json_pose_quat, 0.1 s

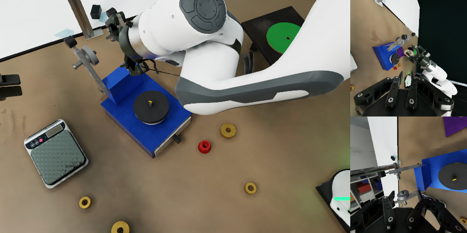R 584 -35 293, 59 33 -73, -76 -8 -65, 74. L 496 179 395, 1 -91 -42, 1 -42 91, 30. Camera 136 4 788, 39 -18 -90, -42 -91 0
{"right": {"position": [0.584, -0.035, 0.293], "rotation": [0.338, -0.721, 0.590, -0.136], "gripper": 0.074}, "left": {"position": [0.496, 0.179, 0.395], "rotation": [0.539, 0.843, 0.005, 0.002], "gripper": 0.030}}

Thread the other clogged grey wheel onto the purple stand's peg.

{"right": {"position": [0.587, -0.017, 0.297], "rotation": [0.332, -0.739, 0.562, -0.170]}, "left": {"position": [0.496, 0.179, 0.396]}}
